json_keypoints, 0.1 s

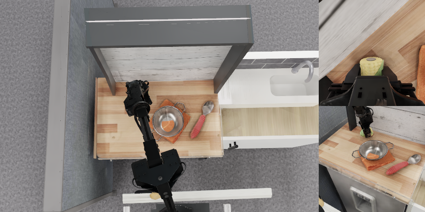R 394 105 20, 18 -1 -98, -66 -74 -12, 33. Camera 144 48 996, 21 0 -98, -3 -100 0
{"arm": {"points": [371.8, 105.8, 138.3, 411.0, 124.6, 23.4, 376.2, 85.6, 17.2]}}

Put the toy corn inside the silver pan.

{"arm": {"points": [371.2, 104.7, 148.3, 399.5, 111.3, 31.4, 386.2, 96.5, 29.1]}}
